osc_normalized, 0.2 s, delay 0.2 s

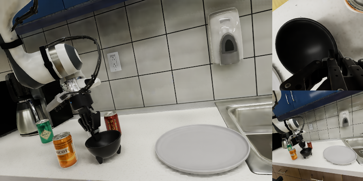R 420 91 57, -12 -27 -96, 39 87 -29, 9. Camera -40 -265 293, 92 35 -17, 32 -93 -19

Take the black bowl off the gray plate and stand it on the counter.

[-0.005, -0.001, -0.005, 0.000, 0.000, 0.000, 0.00]
